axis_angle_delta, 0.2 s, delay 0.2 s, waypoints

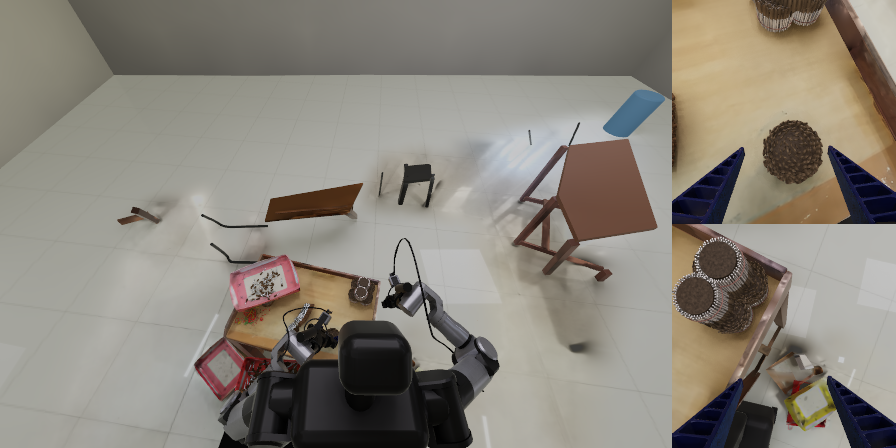R 415 -219 153, 39 11 -91, 25 -97 0, 83. L 293 79 89, 44 -43 -79, -56 -82 13, 83. Camera -54 62 1333, 62 -1 -79, -1 -100 1

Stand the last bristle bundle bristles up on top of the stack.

right position: -0.7 -1.5 -0.1; rotation: 0.67 -0.10 0.74 0.7; gripper: 8.4
left position: -0.3 -0.7 -0.3; rotation: 0.69 -0.62 -0.37 4.6; gripper: 8.4
